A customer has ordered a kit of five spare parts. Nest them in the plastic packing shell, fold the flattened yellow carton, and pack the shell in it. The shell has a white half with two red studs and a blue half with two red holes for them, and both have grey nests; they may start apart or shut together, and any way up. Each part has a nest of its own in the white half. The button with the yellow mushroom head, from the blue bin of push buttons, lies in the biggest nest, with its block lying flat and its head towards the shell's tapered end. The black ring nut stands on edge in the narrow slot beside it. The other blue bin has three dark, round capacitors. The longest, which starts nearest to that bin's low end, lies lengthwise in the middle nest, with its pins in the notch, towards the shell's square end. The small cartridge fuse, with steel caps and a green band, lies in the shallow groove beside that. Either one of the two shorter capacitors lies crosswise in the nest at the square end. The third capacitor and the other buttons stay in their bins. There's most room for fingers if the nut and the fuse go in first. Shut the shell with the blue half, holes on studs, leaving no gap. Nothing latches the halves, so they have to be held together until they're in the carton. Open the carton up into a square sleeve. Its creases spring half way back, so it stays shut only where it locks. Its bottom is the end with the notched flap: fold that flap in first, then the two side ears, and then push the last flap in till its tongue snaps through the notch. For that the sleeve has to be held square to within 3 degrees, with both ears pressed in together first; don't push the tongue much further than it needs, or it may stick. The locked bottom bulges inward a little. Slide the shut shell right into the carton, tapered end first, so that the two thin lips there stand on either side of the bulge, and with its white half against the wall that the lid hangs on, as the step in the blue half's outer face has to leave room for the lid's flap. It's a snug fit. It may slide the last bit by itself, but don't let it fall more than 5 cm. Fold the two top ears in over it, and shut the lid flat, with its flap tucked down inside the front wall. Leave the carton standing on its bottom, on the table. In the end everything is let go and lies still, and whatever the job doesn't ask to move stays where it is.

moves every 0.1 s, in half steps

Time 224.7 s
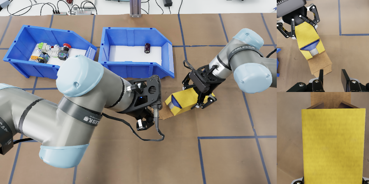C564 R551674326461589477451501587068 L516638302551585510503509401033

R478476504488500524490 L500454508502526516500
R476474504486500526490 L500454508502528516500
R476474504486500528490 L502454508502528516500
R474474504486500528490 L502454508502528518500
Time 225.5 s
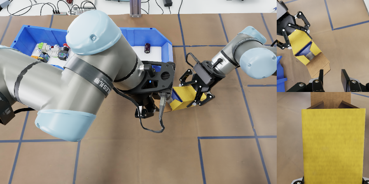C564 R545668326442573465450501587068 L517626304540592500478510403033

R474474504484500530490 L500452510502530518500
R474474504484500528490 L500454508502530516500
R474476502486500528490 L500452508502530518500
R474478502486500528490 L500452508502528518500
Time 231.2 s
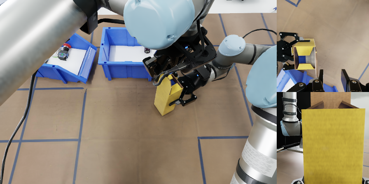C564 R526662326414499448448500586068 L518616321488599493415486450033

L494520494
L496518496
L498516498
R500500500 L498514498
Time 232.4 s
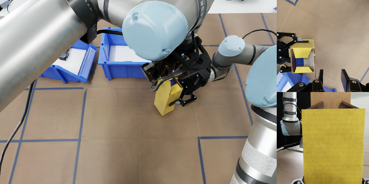C564 R526662326414499448448500586068 L517621321488599493415486450033

L500508498
L500506498
L500506500
R498500500 L500506500
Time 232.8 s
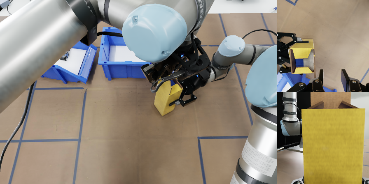C564 R526663326414499448448500586068 L517622321488599493415486450033

R500502500 L500508500
L498508498
L498506498
L498504498
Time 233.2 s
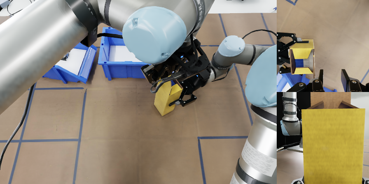C564 R526663326414499448448500586068 L517623321488599493415486450033

hold
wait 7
L512502506
L522504512498502504500
L532504518496502506500
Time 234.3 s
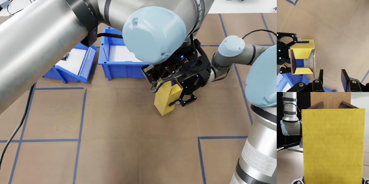C564 R526663326414499448448500586068 L518623321489599493415487450033

L538506522496500508500
L530506518496500508500
L532508518496500508500
L532510518494500510500
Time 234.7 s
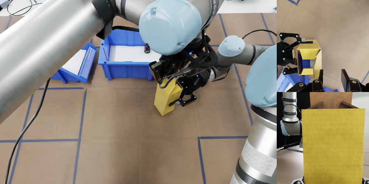C564 R526663326414499448448500586068 L522623323486599491415483450033

L526508516496500508500
L528512516494500510500
L530516518494500512500
L524514514494500510500
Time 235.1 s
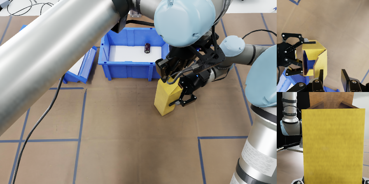C564 R526663326414499448448500586068 L525624325482598489416478451033

L526518516494500512500
L528520516492500514500
L522518514494500512500
L522522514492500514500
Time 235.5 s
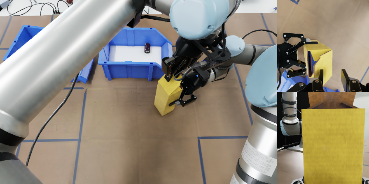C564 R526663326414499448448500586068 L528626327477596486417473451033

L522524514492500514500
L524528514492500514500
L524532514492500516500
L524534512492500516500
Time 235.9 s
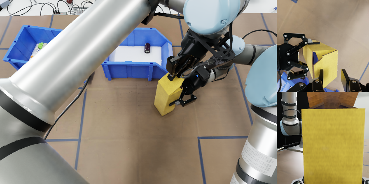C564 R526663326414499448448500586068 L531629329472594483419467452033

L522536512490500516500
L520538512490500518500
L518538510490500516500
L516532508492500516500
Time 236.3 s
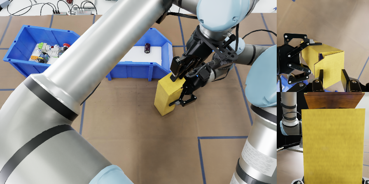C564 R526663326414499448448500586068 L534633330465591479421459454033

L512530506494500514500
L510526504494500512500
L506524504494500510500
L504522502496500508500
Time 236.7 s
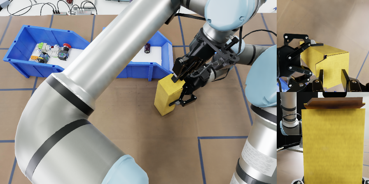C564 R526663326414499448448500586068 L535636330461589476423454455033

L504520502496500508500
L502518502496500508500
L498514498500500500500
L494512496504500494500
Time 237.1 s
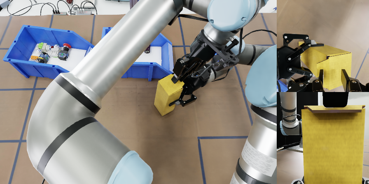C564 R526663326414499448448500586068 L535638331459588475424452455033

L492506494510500484500
L490500494512500478500
L490498494514500474500
L490496494516500474500
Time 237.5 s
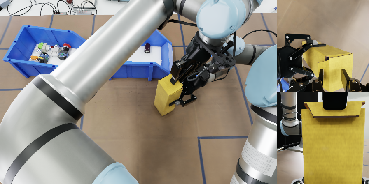C564 R526663326414499448448500586068 L534639330466592479421460453034

L490496494514500476500
L490494494516500474500
L490492494518500472500
L490492494518500470500
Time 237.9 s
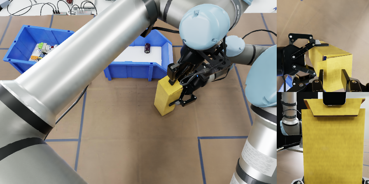C564 R526663326414499448448500586068 L533638330477596486417473451034

L490490494520502468500
L490492494518502470500
L490494494516500474500
L492498494512500480500
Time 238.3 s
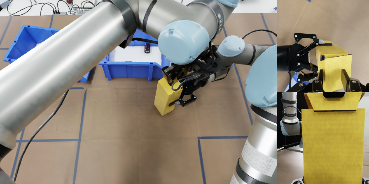C564 R526663326414499448448500586068 L532637329489599494414488450034

L492500496510500484500
L494502496508500486500
L494502496504500490500
L496502496502500494500
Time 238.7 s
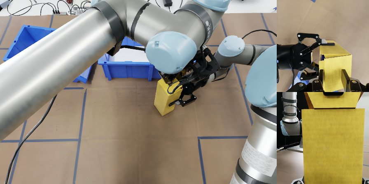C564 R526663326414499448448500586068 L532636329496600497414495449034

L496502498
L496504498
L496504498
L498504498
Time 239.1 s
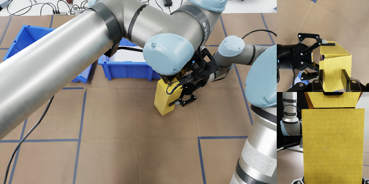C564 R526663325414499448448500586068 L532636329497600498414497449034

L498504498
L498504498
L498504498
L498504498
L496504498
L496504498
L496504498
L496504498
L494504496
L494504496
L494504496
L494504496
L494504496
L496502498
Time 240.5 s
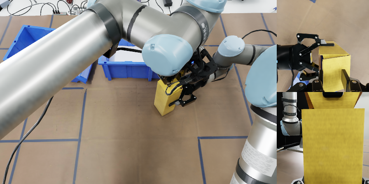C564 R526663325414499448448500586068 L531637328497600497414496449034

hold
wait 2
L500506500502500500500
L500508502502500498500
L502512502504500496500
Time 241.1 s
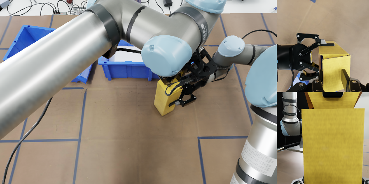C564 R526663325414499448448500586068 L531637328497600498414497449034

L504514502504500494500
L504514502504500494500
L506514504504500494500
L510510506
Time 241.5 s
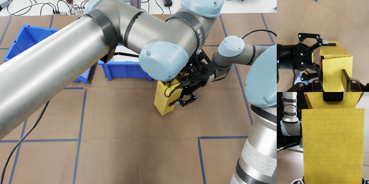C564 R526663325414499448448500586068 L531638329500600500414499449034

L512510506
L514510508
L516510508
L518510510
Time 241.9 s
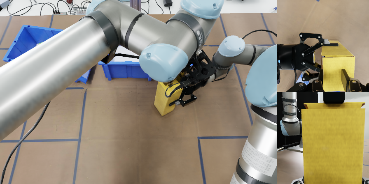C564 R526663326414499449449500586068 L533639329501600500414501449034

L520504510
L516504508
L512502506
L508502504
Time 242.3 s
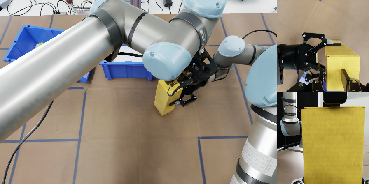C564 R526663326414499449449500586068 L534639330501600501414501449034

L506502502
L504492500
L504484500
L502474500
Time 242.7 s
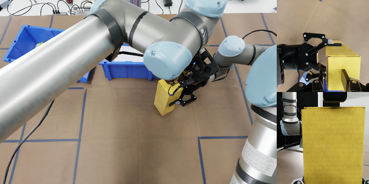C564 R526663326414499449449500586068 L534639330501600500414501449034

L502468500
L502464500
L502460500
L502468500
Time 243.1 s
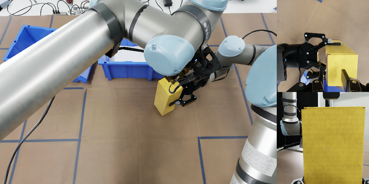C564 R526663326414499449449500586068 L534635330500600500414501449034

L502476500
L502484500
L502490500
L502494500
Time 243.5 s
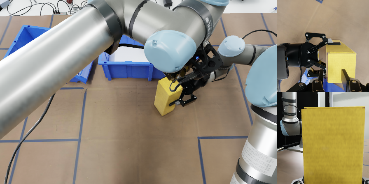C564 R526663326414499449449500586068 L535633330501600500414501449034

hold
hold
hold
hold
hold
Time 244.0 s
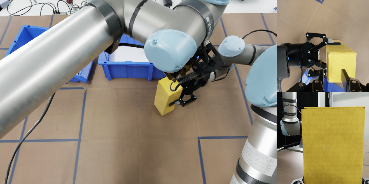C564 R526663326414499448448500586068 L535632330501600501414501449034

R498500500500498500520 L492494500
R498498500500500500520 L484484500
R500500500500500500520 L476476498
R500500500500500500520 L476476498
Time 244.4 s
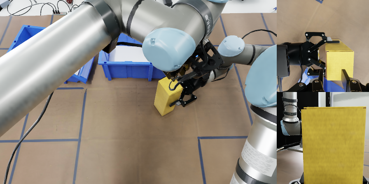C564 R526663325415499448448500585081 L534631330501600501414501449034

R500500502500500500514 L474474498
L472472498
L470468500
L468466500
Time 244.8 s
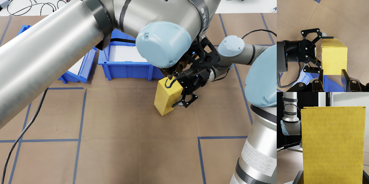C564 R526663326415499448448500585088 L531627330501600501414501449034

L468464500
L470464500
R510498506 L470464500
R520500512 L470462500
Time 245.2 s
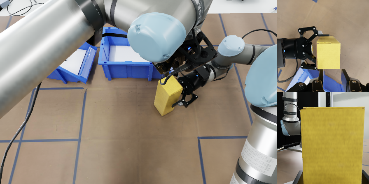C564 R526663326415499448448500585088 L527623330501600501414501449034

R530500516 L468462500
R538500520 L476470500
R540500522 L482480500
R540498524 L490488500
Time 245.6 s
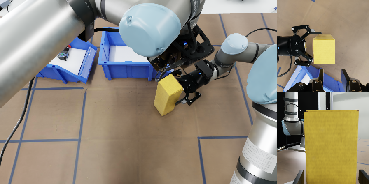C564 R530663328415499448448500586088 L524620330501600501414501449034

R540498524 L494494500
R538498522 L496496500
R534498520
R532500518
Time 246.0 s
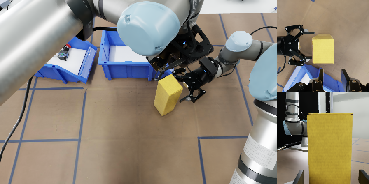C564 R535662331415499448448500586088 L523619330501600501414501449034

R524500514
R522496512
R518494510
R516490508
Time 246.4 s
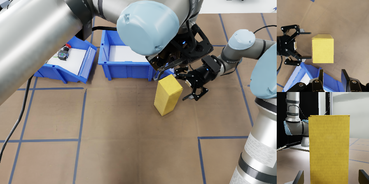C564 R537662333415499448448500586088 L523619330501600500414501449034

R516490508
R514488506
R512490506
R510490504
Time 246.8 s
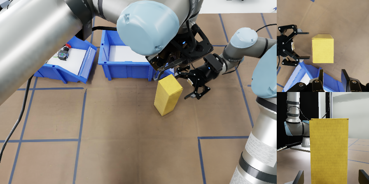C564 R539661333415499448448500586088 L523619330501600500414501449034

R508490504
R508490502
R506488502
R506488502
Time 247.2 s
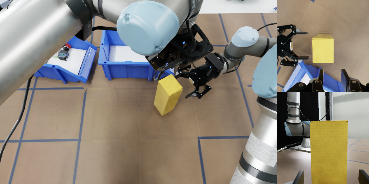C564 R540660334415498448448500586088 L523619330501600500414501449034

R506488502
R506490502
R506490502
R504490502
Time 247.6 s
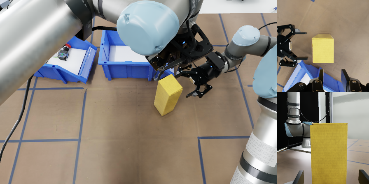C564 R540659334415498448448500586088 L523619330501600501414501449034

R504490502
R504490502
R504490502
R504490502
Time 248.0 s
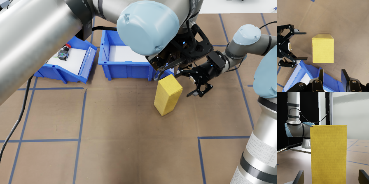C564 R540658335415498448448500586088 L523619330501600501414501449034

R504490502
R506490502
R504492500
R504492500
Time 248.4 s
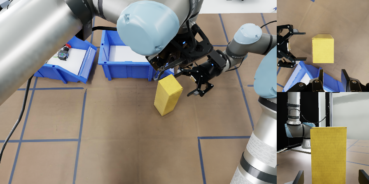C564 R541657335415498448448500586088 L523619330501600501414501449034

R502494500
R502496500
hold
hold
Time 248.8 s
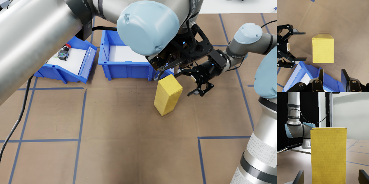C564 R541657335415498448448500585088 L523619330501600501414501449034

hold
hold
hold
hold
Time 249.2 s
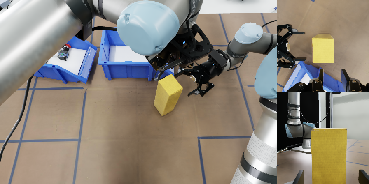C564 R541657335415499448448500585088 L523619330501600501414501449034

hold
hold
hold
hold
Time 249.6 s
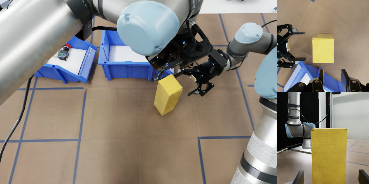C564 R541657335415499448448500585088 L523619330501600501414501449034

done
